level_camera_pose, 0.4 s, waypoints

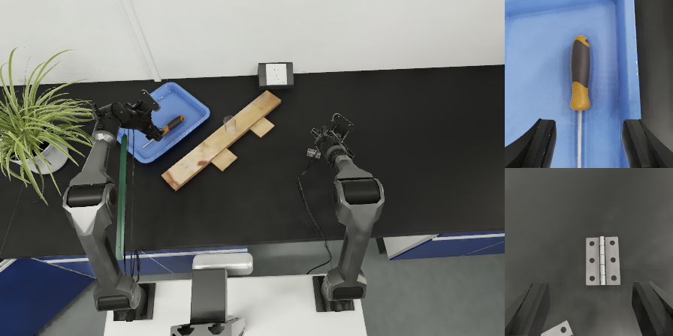R 290 913 580, 34 80 49, 78 5 -63, 49. L -337 839 614, 21 85 49, 70 22 -68, 46. Camera 968, 0 88 47, 100 0 0
R573728395534580549578505437049 L416710404521585549570522432046

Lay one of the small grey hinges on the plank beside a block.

R580740401538578550577503436049 L416710404522585549570522432046
